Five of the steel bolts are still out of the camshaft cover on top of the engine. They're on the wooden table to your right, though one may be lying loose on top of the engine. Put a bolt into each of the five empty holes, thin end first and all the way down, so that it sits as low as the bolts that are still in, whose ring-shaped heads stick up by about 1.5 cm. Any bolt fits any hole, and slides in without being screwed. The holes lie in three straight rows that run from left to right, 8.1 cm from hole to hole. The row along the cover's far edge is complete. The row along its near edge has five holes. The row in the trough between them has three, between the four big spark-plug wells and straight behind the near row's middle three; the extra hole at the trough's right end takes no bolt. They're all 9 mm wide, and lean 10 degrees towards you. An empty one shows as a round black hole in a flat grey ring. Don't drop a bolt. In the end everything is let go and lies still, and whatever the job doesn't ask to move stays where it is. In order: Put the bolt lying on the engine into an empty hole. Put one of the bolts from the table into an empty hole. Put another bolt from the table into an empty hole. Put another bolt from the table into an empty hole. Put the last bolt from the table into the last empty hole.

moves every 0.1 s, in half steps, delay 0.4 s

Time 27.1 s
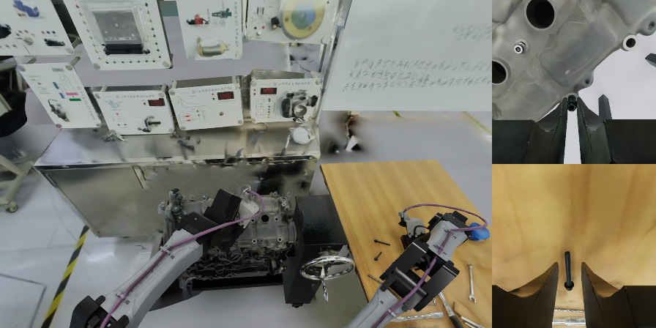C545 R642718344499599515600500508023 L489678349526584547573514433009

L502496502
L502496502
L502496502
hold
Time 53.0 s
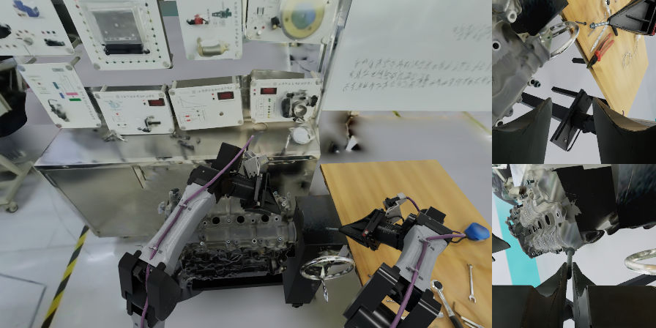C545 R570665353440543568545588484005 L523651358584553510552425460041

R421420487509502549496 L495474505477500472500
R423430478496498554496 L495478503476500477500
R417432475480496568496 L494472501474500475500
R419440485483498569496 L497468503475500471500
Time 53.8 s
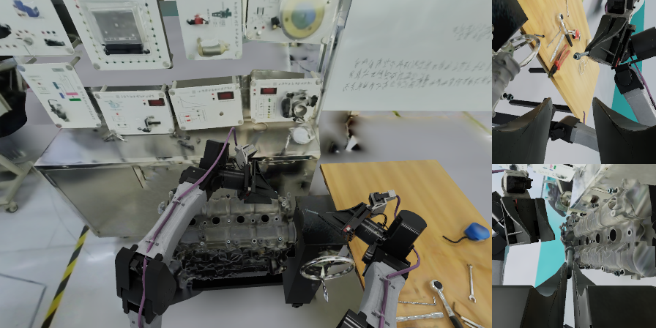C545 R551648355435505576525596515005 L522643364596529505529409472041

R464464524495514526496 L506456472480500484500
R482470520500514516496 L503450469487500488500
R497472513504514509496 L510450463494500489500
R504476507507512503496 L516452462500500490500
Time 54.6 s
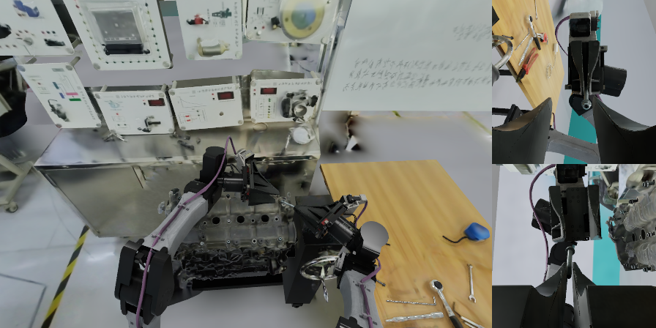C545 R535642356433492574492600503005 L524644366599514504515401491041

R500490500 L518460471505496493500
R498494502 L518464469503496493500
R498496500 L516466470503498495500
L514466470505500497500
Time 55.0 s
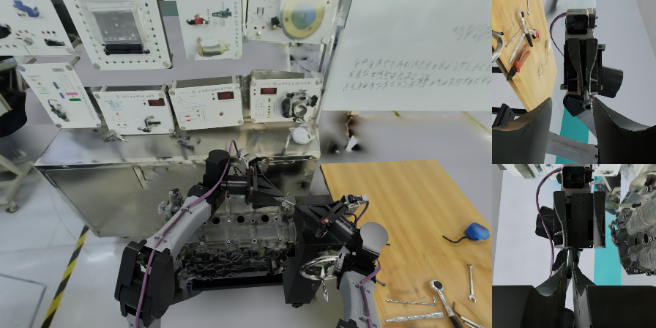C545 R536641356435491576491600504005 L527644364599511502511401495041

L513466468507502496500
L513466468509502496500
L513468468509502496500
L514470470507504496500
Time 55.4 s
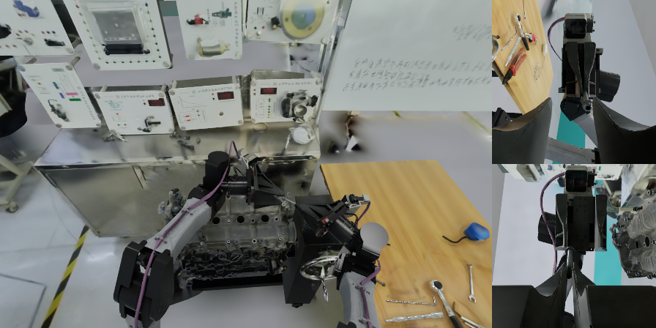C545 R536640357437490577491599505005 L527643364599510504510401497041

L503476485505500497500
R504500501 L491488504
R504500501 L490500510
L491506514
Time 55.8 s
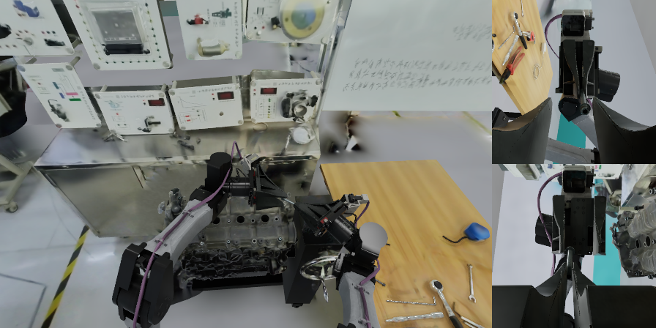C545 R535640356436490576491599506005 L530641361600509502509401495041

L491504514
L492504512
L495504507
L501504504
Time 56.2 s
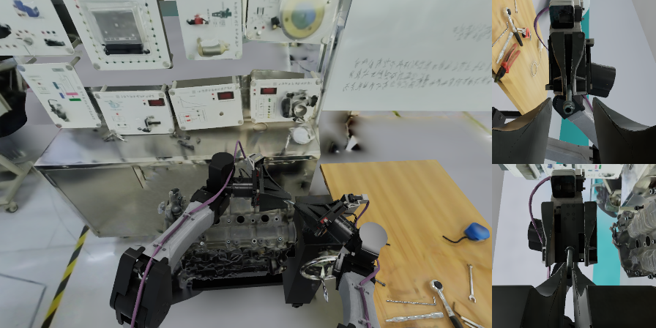C545 R535640356436490576491599506005 L531638358600507501507401493041

L500504502
hold
hold
hold
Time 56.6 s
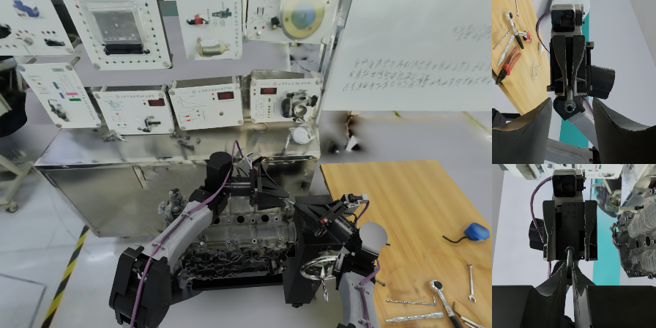C545 R535640356436490576491599506005 L530638359600507503508401493041

hold
L498502502500500500484
L498504502500500502484
L495504505500500502491
L493504508
L495500505
L497500503
hold
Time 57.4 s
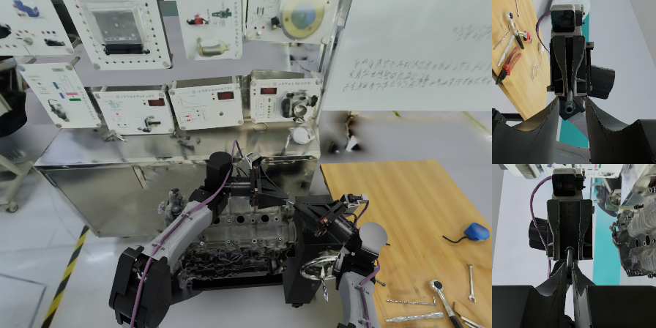C545 R535640356436490576491599505005 L529639359600508503508401494026

hold
L500500500502502500474
L500500500502504500474
L500500500502502500489
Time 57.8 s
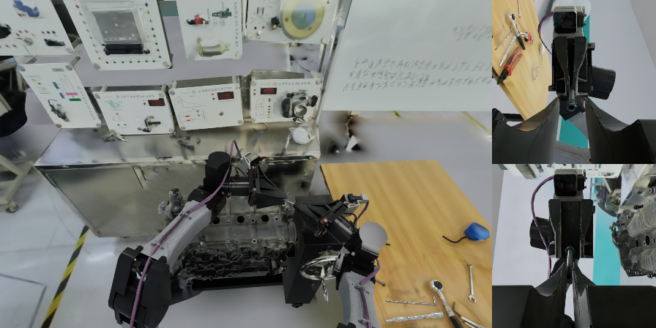C545 R535640356436490576491599505005 L529639360600508504508401494026

L500500500502502500492
L500500500502502500492
L500500500502502500492
hold
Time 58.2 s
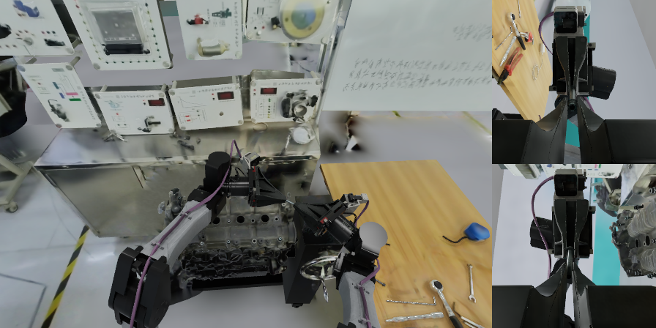C545 R535640356436490576492599506005 L529639360600508504508401494009

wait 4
R500502500498500502520
R500502500498500502520
R500502500498500500515
L503500503
L503500503
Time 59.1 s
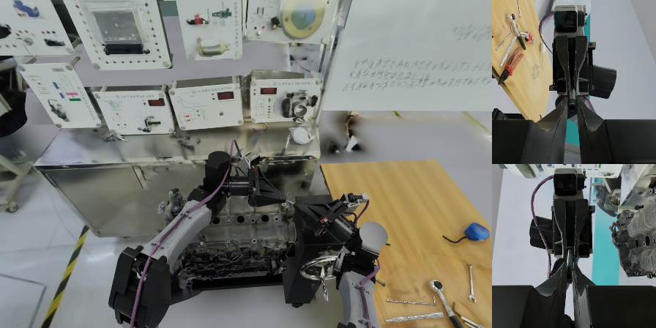C545 R535640356435490576492599506006 L528639360600508503508401493009

L503500503
R514506489501504496500 L493500508
R529508475503506493500 L486498511
R544518468508516480500 L479498515504498507492
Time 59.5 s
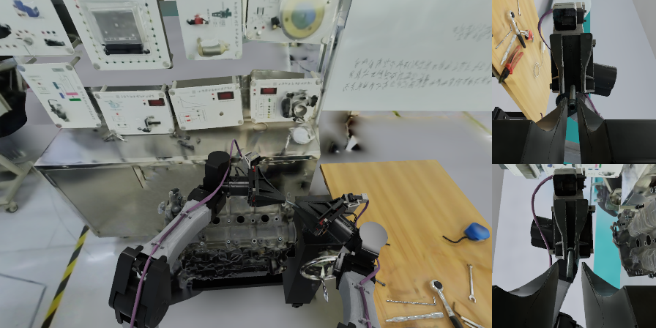C545 R535640356435490576491599505023 L528639360600508502508401492009

R545530461509520467500 L474498514509500512492
R545546463509522457500 L475498510524502515492
R545552470513522448500 L477498505533502517492
R546556476514520444500 L480502502539504518492
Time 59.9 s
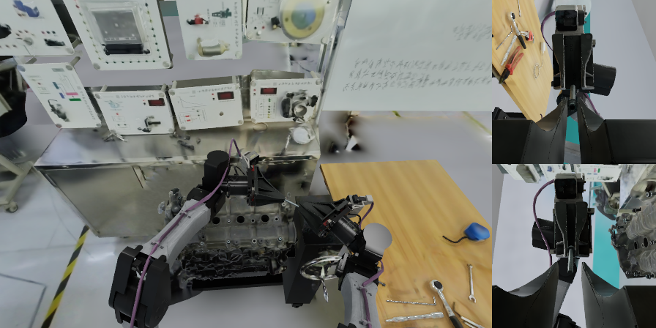C545 R539639356438491578493600506023 L527639361600509503509401494009

R547554479513518440500 L480506502541502520492
R547548481512514436500 L482514502542502522492
R550538485513512430500 L484518501540500522492
R553530488514510425500 L486520501540500522492
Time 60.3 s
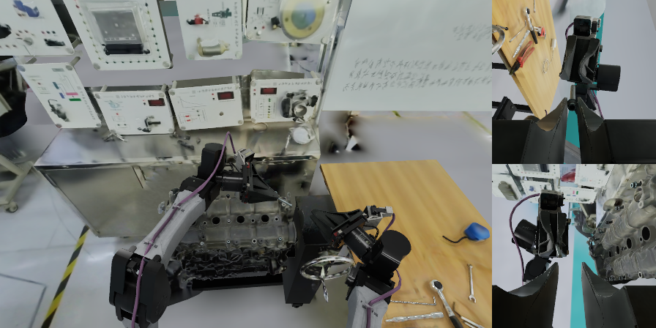C545 R547644352448500585506600504023 L523639362598518503518402495009

R555530490512508424500 L487520499536500523492
R559534491508506425500 L488516492534500525492
R562536494504504425500 L492510490536500525492
R565542496500500426500 L495508485536500525492
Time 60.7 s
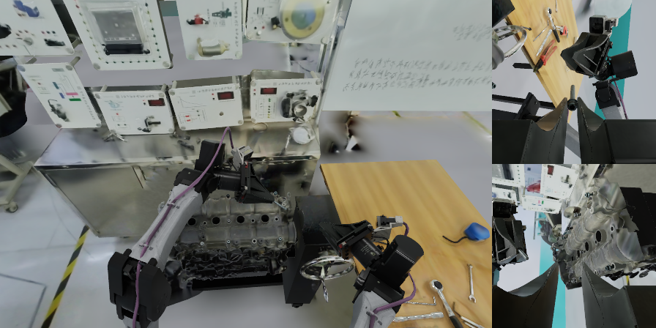C545 R555655348458515590531595498023 L520640360595530505530407480009

R565544496497498429500 L493500479536502525492
R564544494493496430500 L495492470536504523492
R564544494491492432500 L495482468538504522492
R564544492488490435500 L493478467538502522492
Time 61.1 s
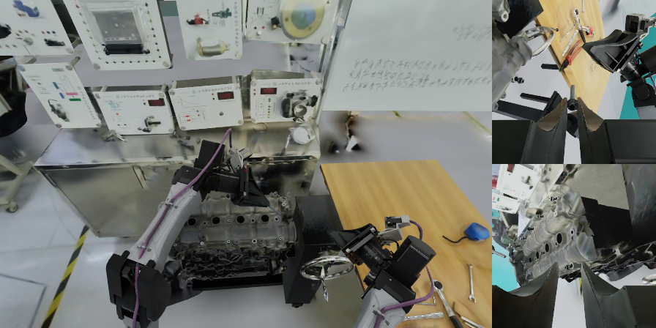C545 R562661346467528590557582495023 L517645360591541509542414470009

R566544492486486436500 L492482465536502523492
R563544490484484438500 L490492465532502526492
R566544492483480440500 L490504463528500527492
R563544490480476445500 L488510466526500527492
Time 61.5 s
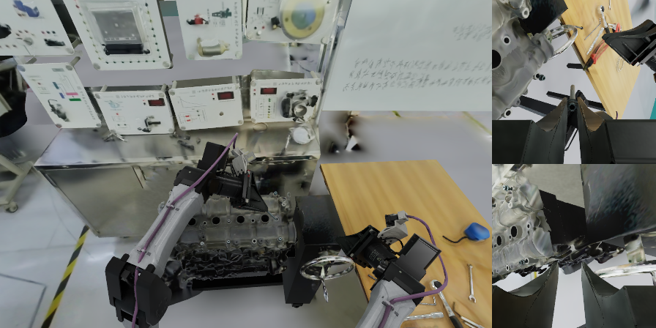C545 R570668344475543587578562492023 L516649359585551514552425460009

R561544489480474447500 L488510466526500527492
R559544489481470449500 L487508468526500527492
R557544489479468451500 L486506466526500527492
R557544489478466456500 L485508469526500527492
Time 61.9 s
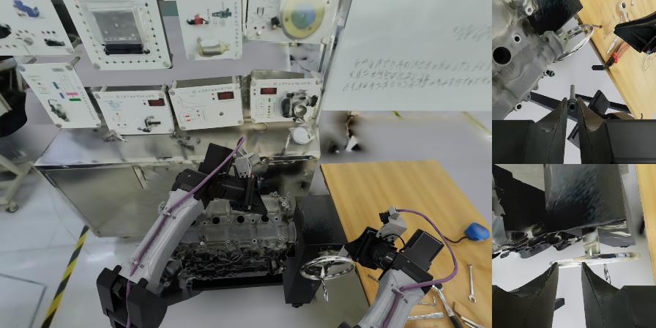C545 R577675343480556580591541494023 L515648356579557520559436450009

R553544488476462458500 L483508469527498529492
R551542489477458462500 L483508471527498529492
R551542491478456464500 L482508473528498527492
R549542491479454468500 L482508475528498527492
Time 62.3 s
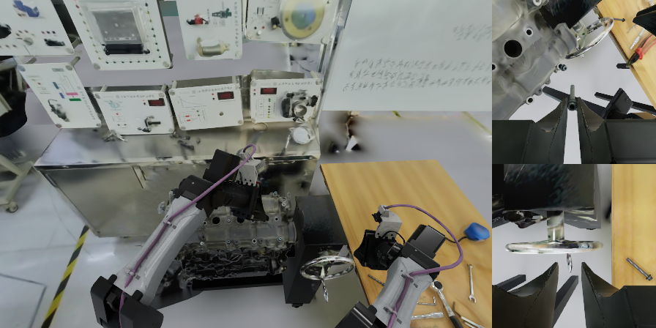C545 R587683341484571569598517504023 L515651352570566527567452443009

R547544492479452470500 L481508478528498527492
R543544492480450474500 L481508480528498527492
R541544493478450476500 L479510480528498527492
R539546491479448480500 L478510482528498527492
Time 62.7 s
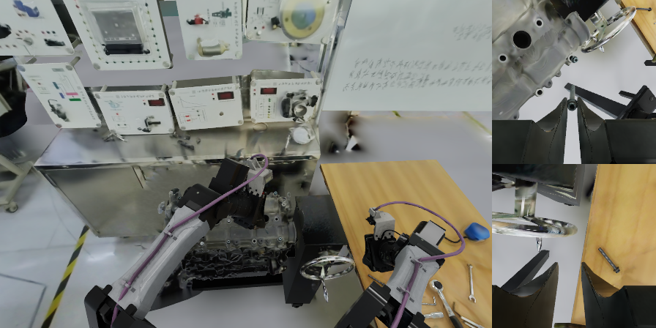C545 R594689339485581557598505520023 L514654349562571533571466438009

R539548491480446484500 L479510486528498527492
R531550493483446487500 L477510491528498527492
R526548496485448489500 L478510493526496525492
R516534497488458492500 L478506493521496520492
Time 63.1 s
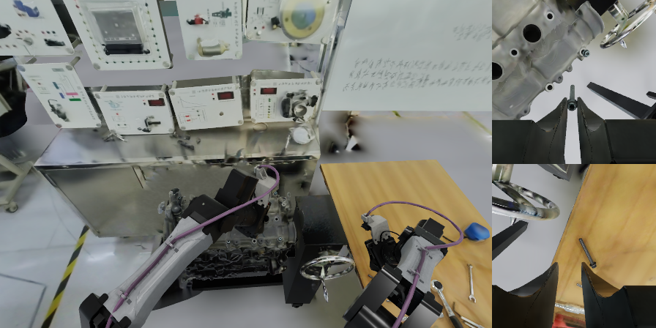C545 R601697338483590541590497544023 L513657347552574542574485435009

R510530498493468495500 L480504494518498515492
R504526501495476497500 L481502496514498509492
R500526502496480499500 L484502493511498506492
R498526502496484501500 L486502491509500504492
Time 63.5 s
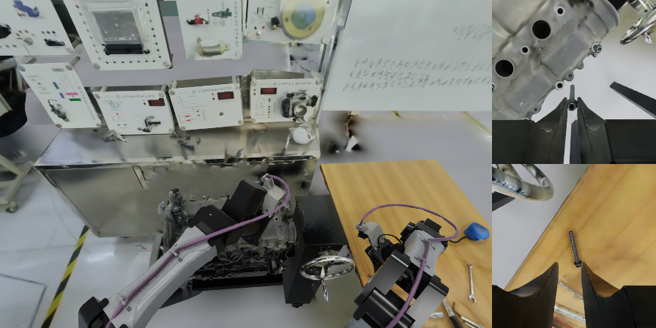C545 R606705336479594527576498565023 L512661347543575550575502433009

R497524503496486501500 L487502488507500505492
R495524505496486501500 L487500488507500505492
R495524505496486501500 L488500490509500502492
R495520505498488500500 L490498490509500502492
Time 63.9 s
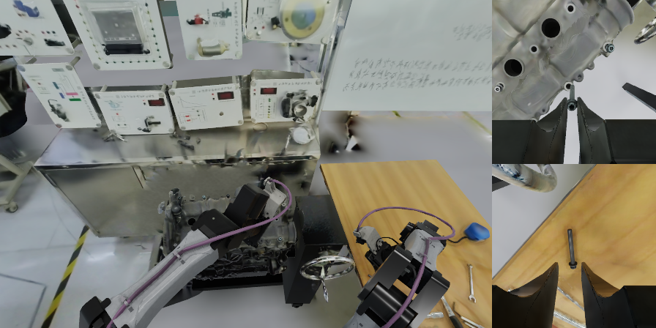C545 R607708336478595522569499572023 L510663348539575554575508434009

R495514505498492500500 L489496486507500503492
R495510503 L491490486506500501492
R493510504 L491490486
R493510504 L493488485
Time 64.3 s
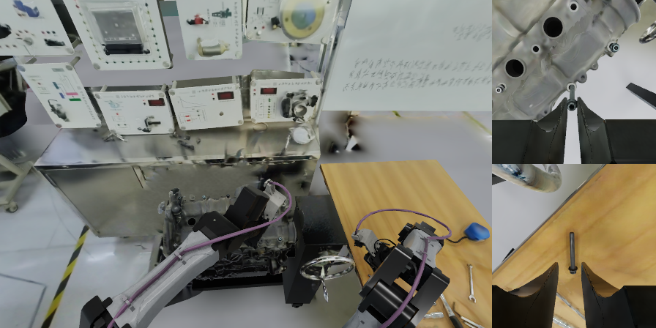C545 R607711335477595518565501576023 L510665349538575555575510434009

R493510504 L493488485
R495508503 L495488489
R496506501 L499494494
L500502498
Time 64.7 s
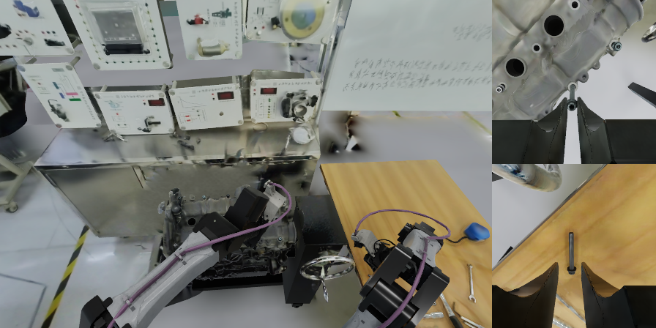C545 R608712335477596518563501578023 L509666349537575555575511434009

L500506500
L500504500
hold
hold
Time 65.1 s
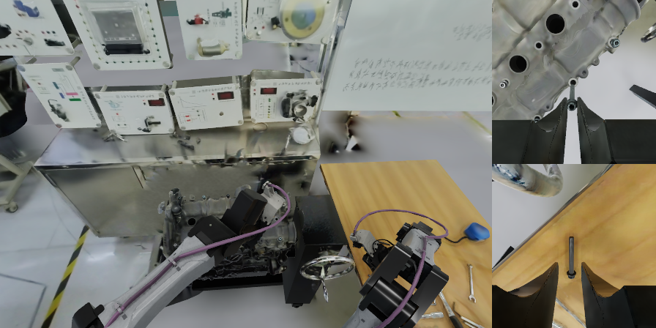C545 R607713336476596517562502578023 L508664347538573557575513435009

hold
L500506502498500500492
L501512506497498503492
L500518508
L502524508495498505492
L502524508495498505492
L502530510493498506492
L504536509491498506492
L504534509491498506492
L502528508493498506492
L502522508495498503492
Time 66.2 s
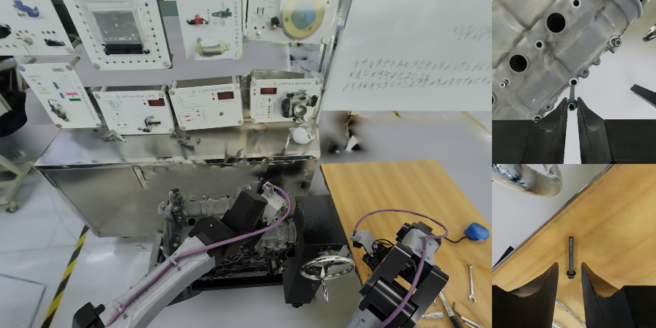C545 R607713336476596517562502578023 L508664347537573557575513435009

L501518506
L501518506
L501518506
L501516506
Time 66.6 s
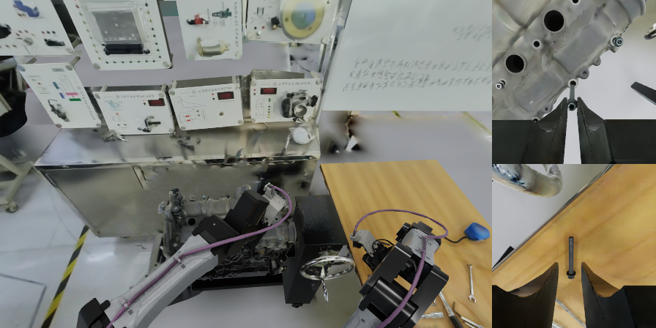C545 R607713336476596517562502578023 L508667348536575556575513435009

L501508504
hold
hold
hold
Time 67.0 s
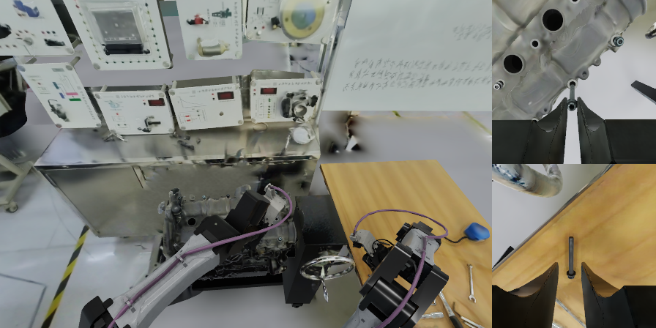C545 R607713336476596517562502578023 L509668348535576555574513434009

L502496500
L502496502
L500496502
L500496502
L502496502
L502496502
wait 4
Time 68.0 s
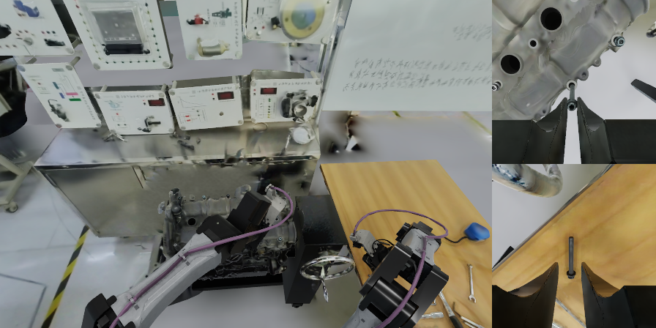C545 R607713336476596517562502578023 L509669348535576555574513435009

hold
hold
L500500500
L498500500
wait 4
R498502500 L498502500
R497506503 L496504501
R497508503 L497508503498500502492
R497510503 L498510502
R497510503500502502500 L498512502
R497510503 L498512502
R497508503 L498516502497500503492
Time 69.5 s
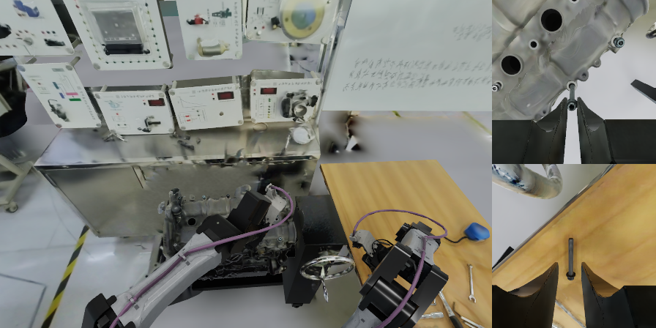C545 R607713336476596517562502579023 L509669348535576555574513435009

R497508503 L501522504495500505492
R496506501 L501522504495500505492
R498506500 L501520506
R498506500 L499514506498500502492
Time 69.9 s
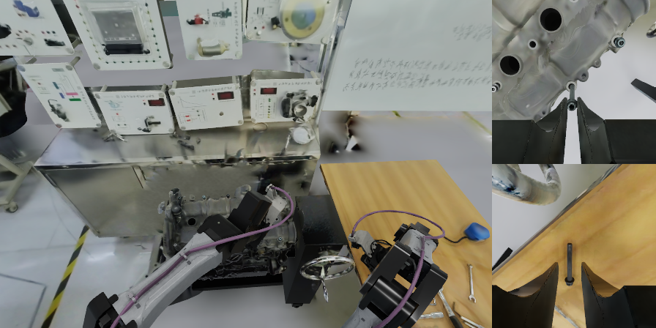C545 R607715337476595517561501579023 L509669348535577554574513434009

R500506500 L499514504
R498506498 L499518506497500503492
R498508498 L500522508
R500506498 L500522508497500503492
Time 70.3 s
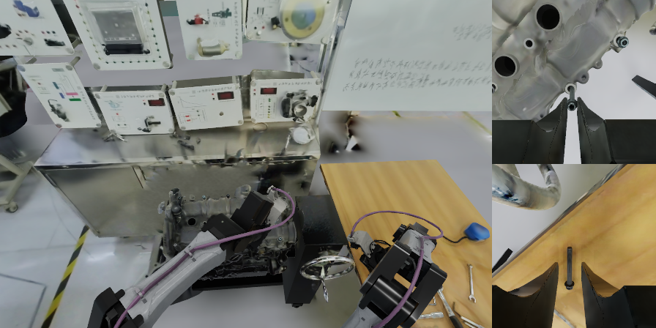C545 R606716337476595517561501579023 L509673349533578553574513434009

R500506500 L500520508497500503492
R500506500 L500520508497500503492
R500506500 L502518508
R498506498 L501514506497500503492
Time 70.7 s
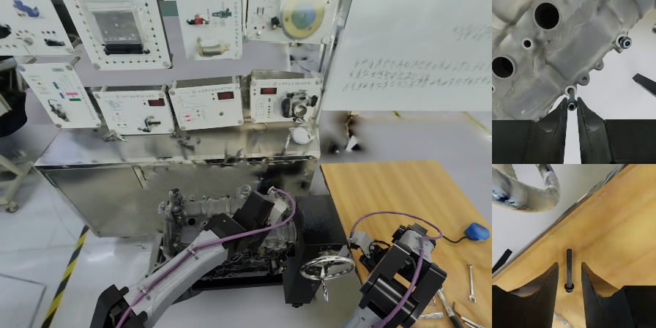C545 R606717337476595517561501579023 L509675349531580552574513434009

R498506498 L501508506
R500504498 L501504506
R500504500 L499502504
hold
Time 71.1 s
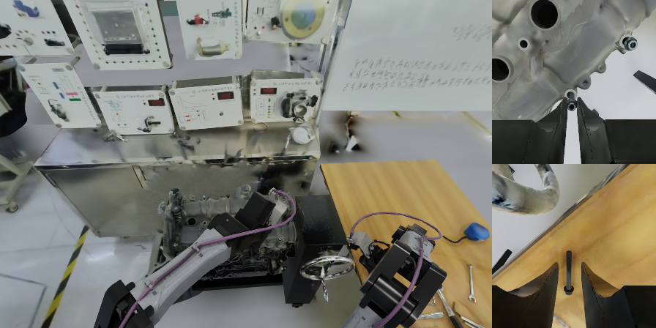C545 R606718337476595517561501579023 L509678350530581550574514434009

hold
hold
hold
hold
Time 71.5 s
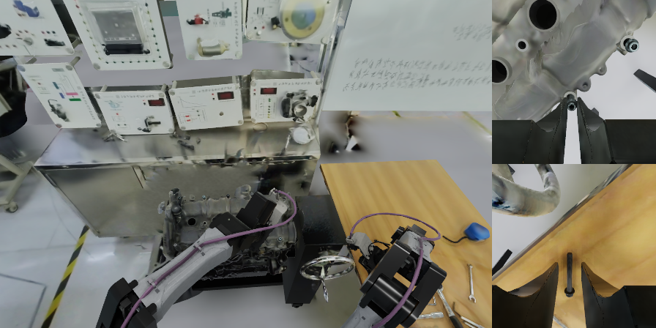C545 R606718337475595517561501579023 L510678350529582550574514434009

hold
hold
hold
R500498500500502500476 L502490498500500500528
R500498500500502500476 L501480496500500500528
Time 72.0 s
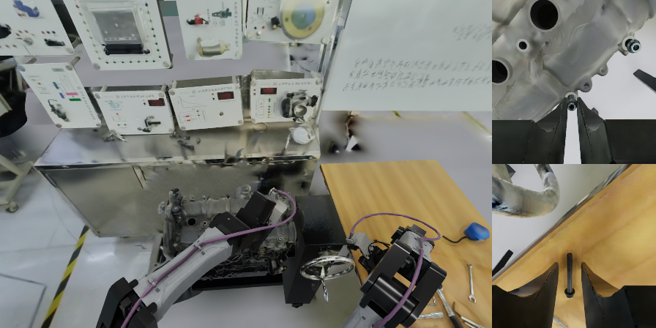C545 R606719337475595517562502578023 L509679350529582550574513434009

R500480500500504500491 L503466493502502500521
R498462502500504502500 L505456493504504499500
R496446509498518509500 L508456492509512496500
R500430520501530512500 L510458492513520495500
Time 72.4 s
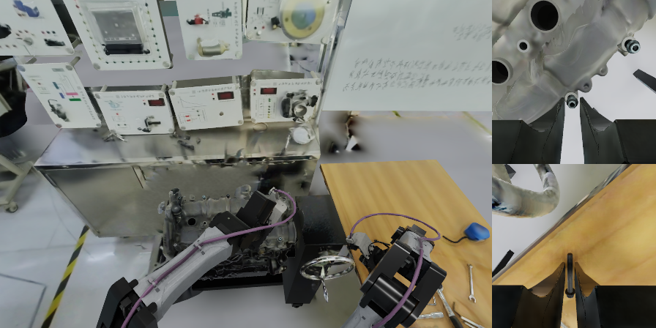C545 R606719337475595517563502578007 L509678350529582550574513434025

R501426533501540514496 L514458489517526492500
R493434532500544516496 L513452487521528491500
R487440534498546519496 L513452483521530491500
R481444533496548521496 L510460481517530494500
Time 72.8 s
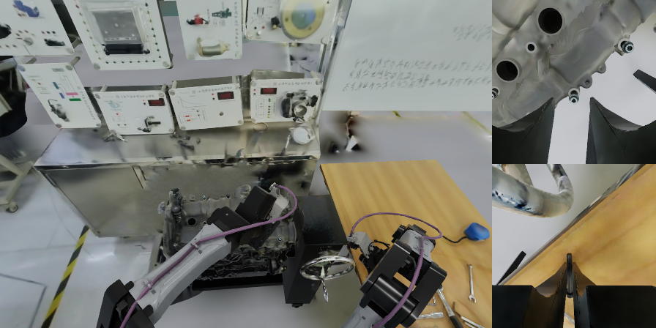C545 R604717335471595514565508576005 L510673351530581550574514434036

R479446535495548524496 L515470482517532494500
R477444536495550524496 L515474484517532494500
R476446538495550524496 L515474482515532495500
R473444537495550524496 L515472484517530494500
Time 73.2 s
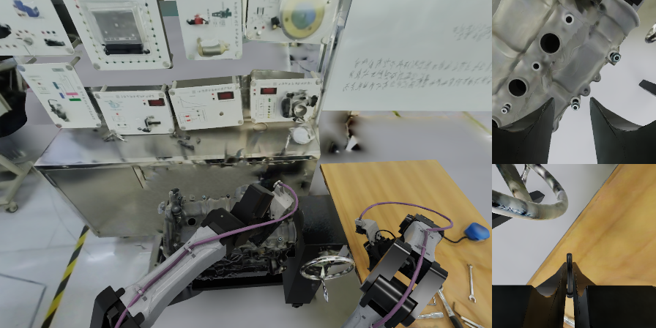C545 R602707338466592518577516561005 L513667352540575553566517427036

R473444537495548526496 L515470486517530494500
R473444535495548526496 L513472487517530494500
R471446537495548526496 L513472487517530494500
R469444537495550526496 L513472487519530494500
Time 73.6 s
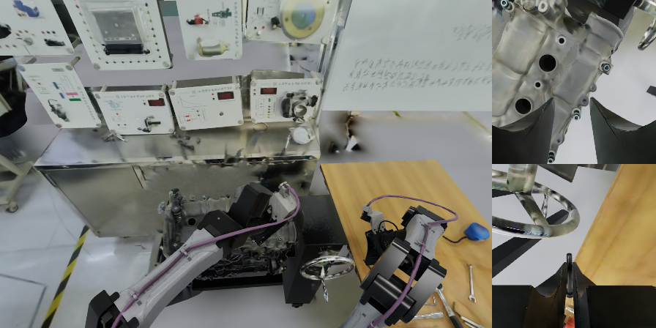C545 R597700343459588523588530538005 L517662353552567553554522419036

R469442536495550526496 L515472484519532494500
R469436536495550526496 L517472484517532494500
R471430537497550523496 L517474486517532492500
R471424537498548521496 L520472487519532492500
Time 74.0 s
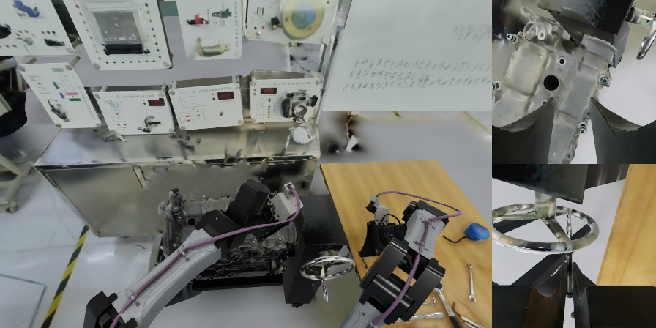C545 R592694347455584530589543515005 L521659354561561551544528414036

R472418539500548520496 L520474487519532492500
R469414536502548520496 L521478485517532494500
R468416534500550520496 L524482487517532494500
R463420529499550523496 L525482490517532494500
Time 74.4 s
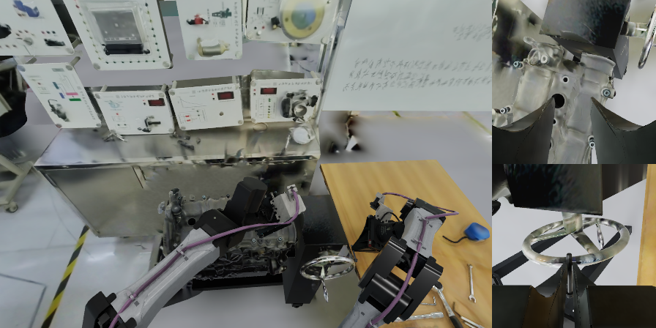C545 R586691350450579534582556489005 L525655355571553546532534412036

R458426524496550528496 L527484492517532492500
R457430520492550530496 L530486495517532492500
R459432519492548530496 L532488497515532495500
R459432519492548528496 L532486497517532494500
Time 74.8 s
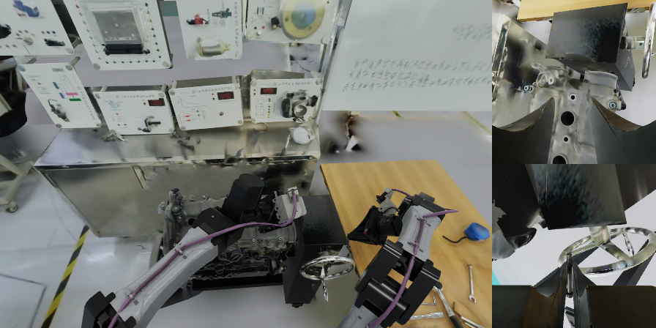C545 R583683357452575545572563470005 L529650355579546540521542412036

R459432519494548528496 L533480499519532492500
R459430517492550528496 L532478497519532492500
R460430515492550530496 L533478499519532492500
R460434515492550530496 L534482499519532492500
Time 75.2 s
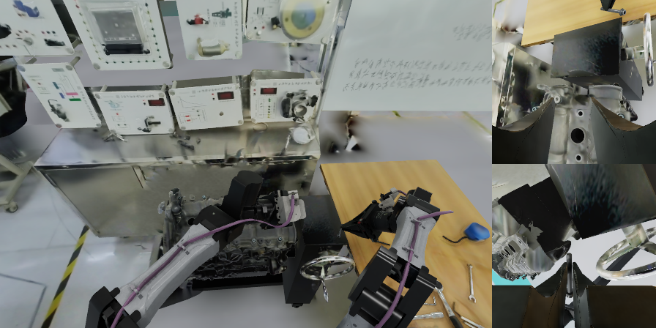C545 R578677360454572553556569454005 L532648356585540533511547413036

R462438513490550529496 L534484499519532492500
R463440510488552529496 L534488499519532492500
R467442507490552527496 L534490499519532492500
R468444505490554527496 L534494499519532492500
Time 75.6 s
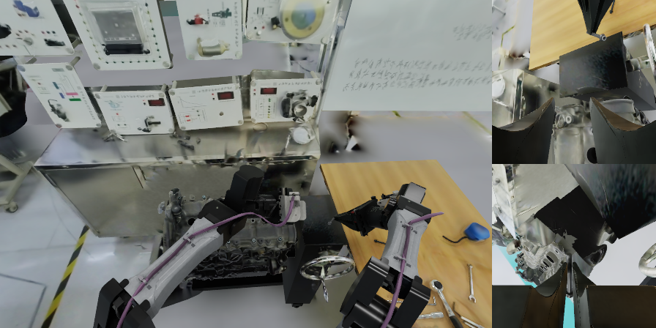C545 R572670365459568560534573441005 L537646357591535524501555416036

R464446496490546521496 L530498497517530492500
R467450489491538514496 L526502496515526493500
R473454488496530509496 L520502496513522493500
R483464489497524505496 L515500495509518494500
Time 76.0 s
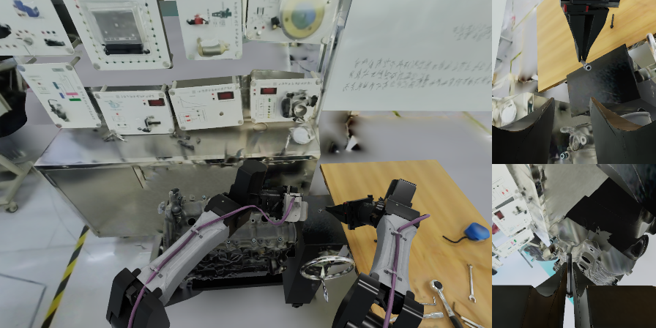C545 R564662368464564567506574432005 L543644359595528512491563423036

R496476493498518500496 L518502496505512497500
R505484495499512496496 L520506500503510497500
R509488494501508494496 L521508502503508497500
R507486492503506493496 L520512500502506498500
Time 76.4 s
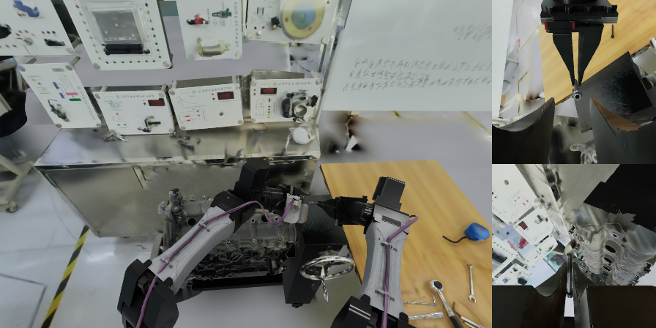C545 R556656367468564569488570430005 L546645360597525503485569429036

R505486493503506493496 L522512497502506498500
R505486493505504493496 L523508495502506498500
R505488493503504493496 L523510493500508500500
R503492495 L519508492500506500500
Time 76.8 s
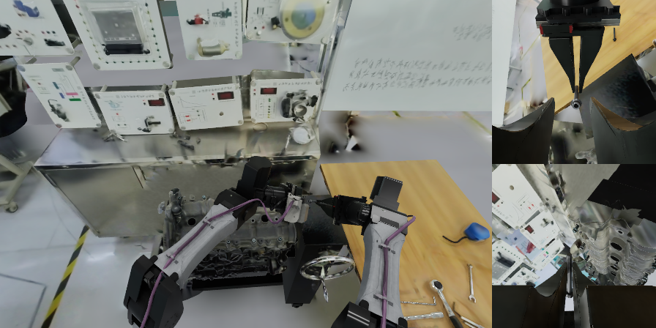C545 R556655367469565570483568429005 L548645361597523501483571432036

L514506489
L512506487
L511504485
L511504485
